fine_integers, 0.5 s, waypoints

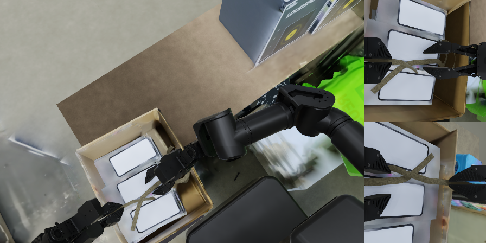R 385 232 255, -2 67 -74, 100 4 1, 36. L 379 357 319, 2 -50 -87, -100 -4 0, 5. Camera 287 183 1262, 21 -15 -97, -57 -82 0
38488,23202,25481,-17499,-18298,-6832,3625,37863,35706,31930,19677,-18953,5231,453

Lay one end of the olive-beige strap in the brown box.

38570,23211,24445,-17496,-18263,-6850,3592,37869,35688,31934,19666,-18961,5236,0
